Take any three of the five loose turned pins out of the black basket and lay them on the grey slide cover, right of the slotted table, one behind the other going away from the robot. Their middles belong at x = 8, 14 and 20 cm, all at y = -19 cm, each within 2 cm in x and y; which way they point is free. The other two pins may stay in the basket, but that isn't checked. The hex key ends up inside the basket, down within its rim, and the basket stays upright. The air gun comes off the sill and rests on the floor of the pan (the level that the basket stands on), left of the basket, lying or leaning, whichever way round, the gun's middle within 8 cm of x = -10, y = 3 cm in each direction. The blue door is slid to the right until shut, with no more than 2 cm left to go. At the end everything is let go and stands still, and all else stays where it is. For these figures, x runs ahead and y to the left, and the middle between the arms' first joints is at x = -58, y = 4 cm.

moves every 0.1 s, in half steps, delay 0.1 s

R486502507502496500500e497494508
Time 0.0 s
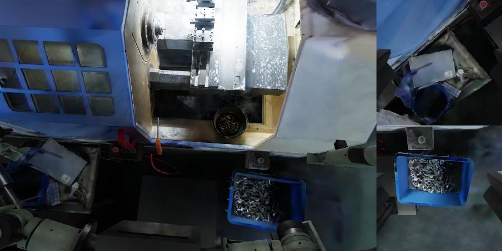C577 R601694266497600501600503493077e658644225 L343693284507597523572511431076e297671286

R453512517502484500500e484478529 L504500500
R410524529504472500500e468460556 L504500500
R376538527504462502500e453450576 L504500500
R355550513502456504500e442448586 L504500500
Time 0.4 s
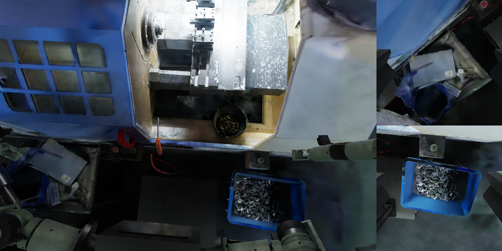C577 R587697271495600506600505507077e653639232 L343693284507597523572511431076e297671286

R353556493498456506500e434452587
R368554476496460506500e434460579
R397546467496468504500e443470564
R440530474496480502500e463484539
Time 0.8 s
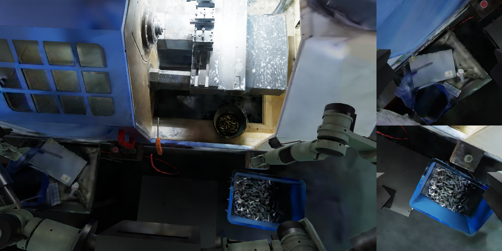C577 R557708270489599504593509536077e641630247 L343693284507597523572511431076e297671286

R479512488496492500500e485496515
R498504494
R502502496
R502502498
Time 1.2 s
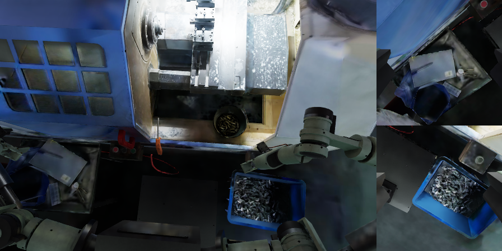C577 R552711267488599501590510541077e637628252 L343693284507597523572511431076e297671286

hold
R502502496
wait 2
R496502502e500500500
R484506507500498504500e494500506
R469514516500496506500e487498515
R454522525499494508500e476496526
R440530530499492510500e468496534
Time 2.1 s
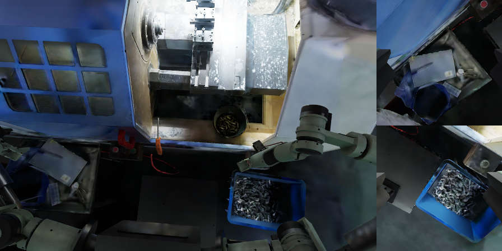C577 R547713269485599500589514543077e635627255 L343693284507597523572511431076e297671286

R431538537501492512500e461496541
R421546544503490512500e453496546
R413554550503490514500e446500550
R410562553505488516500e440504555
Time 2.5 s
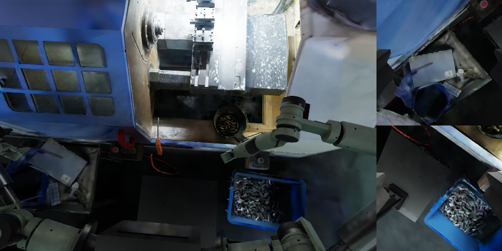C577 R531721279476597500584521550077e626627263 L343693284507597523572511431076e297671286

R410570557507486516500e434508555
R408576557509484513500e426512558
R408582559513484513500e422518558
R412588555515482515500e420522554
